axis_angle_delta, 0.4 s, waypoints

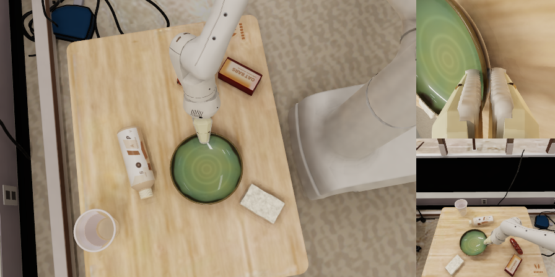R 472 -25 49, 3 52 -85, -8 -85 -53, 13. Camera 503 197 1048, -4 -21 -98, -98 18 0

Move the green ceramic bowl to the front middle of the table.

position: 0.3 0.2 3.6; rotation: 0.42 -0.90 -0.14 0.7; gripper: 0.0
